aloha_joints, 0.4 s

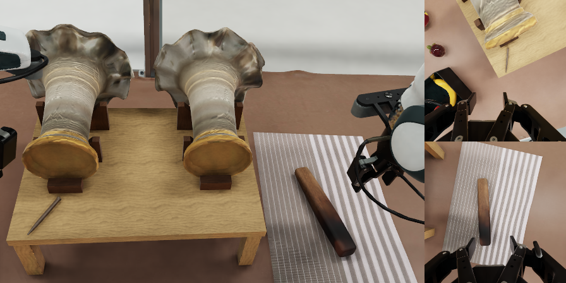R joints 7 -7 4 -146 0 146 0, 461 -430 171, 11 0 -99, 21 -98 2, 67. L joints -15 -5 -21 -120 -2 108 -9, 395 241 298, -12 7 -99, -44 -90 -1, 54. Camera -13 -26 812, 67 -11 -74, -7 -99 9
[-0.259, -0.081, -0.366, -2.095, -0.028, 1.881, -0.162, 0.60, 0.129, -0.124, 0.073, -2.554, -0.004, 2.547, 0.004, 0.74]

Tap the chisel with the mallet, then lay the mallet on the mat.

[-0.291, -0.017, -0.401, -2.110, -0.026, 1.943, -0.189, 0.59, 0.151, -0.055, 0.101, -2.621, 0.005, 2.721, 0.043, 0.74]
